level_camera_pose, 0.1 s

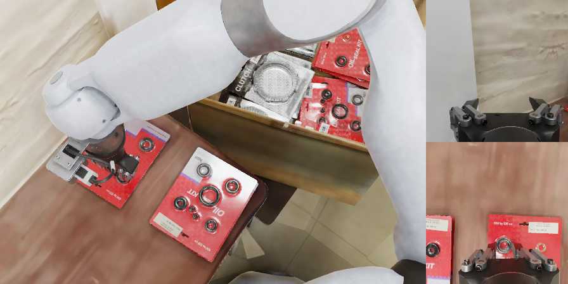R -174 838 245, -2 100 -5, -88 1 47, 27. L -411 705 27, -39 27 88, 91 -1 41, 90. Camera 857, 0 94 35, 100 0 0
R456709311498600495412501547027 L397676257461527588591499541090

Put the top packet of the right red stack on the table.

R456710311498600495412500547013
